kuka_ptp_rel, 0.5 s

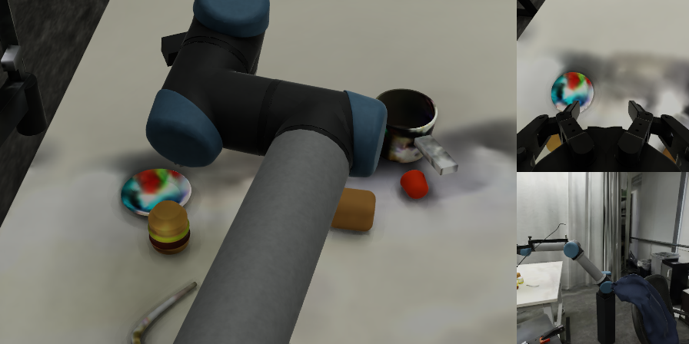R joints -126 -50 51 -106 -77 -39, 779 -328 894, 34 3 -94, 9 -100 0, 75. Camera 15 -147 1561, 71 -23 -67, -31 -95 0

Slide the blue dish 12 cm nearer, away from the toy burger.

PTP_REL {A1 0.09, A2 2.70, A3 -3.89, A4 1.11, A5 -0.61, A6 1.50}
GRIP(74.6)
